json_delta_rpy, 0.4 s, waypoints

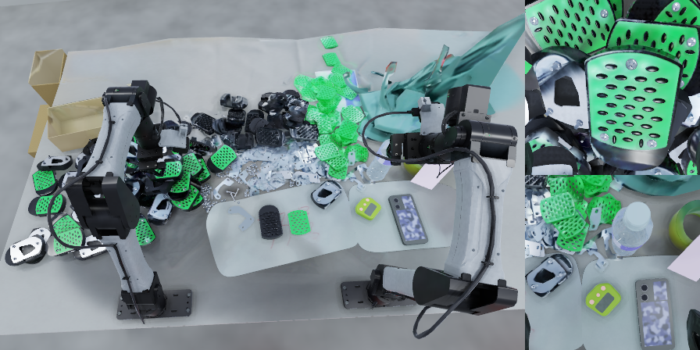R 276 -350 309, 49 1 -87, 0 -100 -1, 98. L 376 291 163, -1 -2 -100, -99 -10 2, 98. Camera -103 11 924, 47 -1 -88, -4 -100 -1

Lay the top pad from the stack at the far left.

{"left": {"position": {"x": -14.4, "y": -2.7, "z": -49.7}, "rotation": {"roll": 0.3, "pitch": 11.2, "yaw": -1.0}}}
